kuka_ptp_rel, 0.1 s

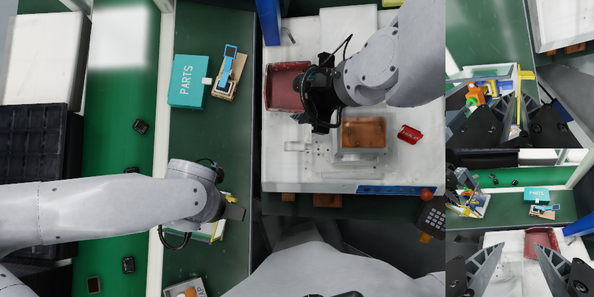R joints 34 -72 -89 -125 98 -25 -5, 308 -98 155, 24 52 -82, 91 -42 0, 49. L joints 5 -49 45 -128 -136 24 56, 158 133 71, -11 6 -99, -55 -83 1, 9. Camera 136 -40 829, 20 15 -97, -31 -93 -21

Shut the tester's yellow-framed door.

R: GRIP(49.8)
L: PTP_REL {A1 -0.20, A2 0.23, A3 -0.28, A4 0.79, A5 -1.89, A6 0.10, A7 0.03}
L: GRIP(7.4)
